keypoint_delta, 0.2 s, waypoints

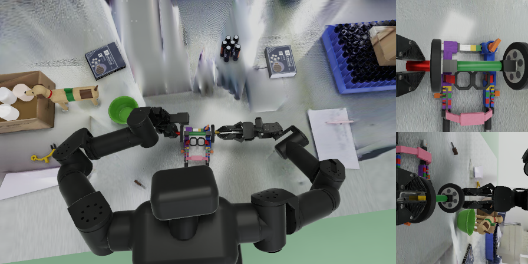R 93 1097 339, -97 25 1, 1 -1 100, 14. L -115 1116 341, 27 96 0, -1 0 -100, 18. Camera 1224, -1 96 30, 100 1 0

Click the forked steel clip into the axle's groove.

R501503499500501489500501510 L500500502499500486501500507
